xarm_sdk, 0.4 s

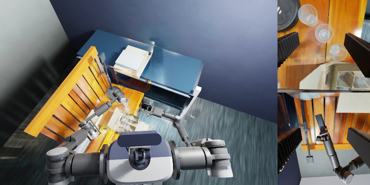R 517 -64 156, 38 92 -5, -92 39 1, 72. L 617 117 130, 29 -11 -95, -36 -93 -1, 73. Camera -85 8 1479, 50 -3 -86, -5 -100 0
right.set_servo_cartesian([517.4, -64.0, 155.6, 171.6, 87.0, -121.1])
right.set_gripper_position(823)
left.set_servo_cartesian([617.0, 117.0, 130.2, -179.6, -17.9, -21.3])
left.set_gripper_position(826)

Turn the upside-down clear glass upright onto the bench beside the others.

finish()
